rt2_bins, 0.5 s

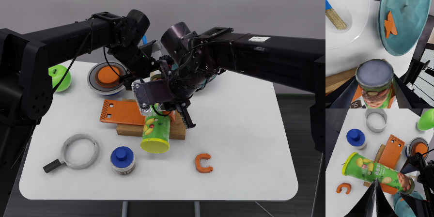R 326 -18 135, 2 42 -91, 92 34 18, 0. L 432 -13 77, -6 -52 -85, -5 -85 53, 67. Camera -33 -27 708, 53 1 -85, 0 -100 -1

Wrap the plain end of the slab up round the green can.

0 113 131 126 85 103 183 104 128 128 128 128 128 128 111
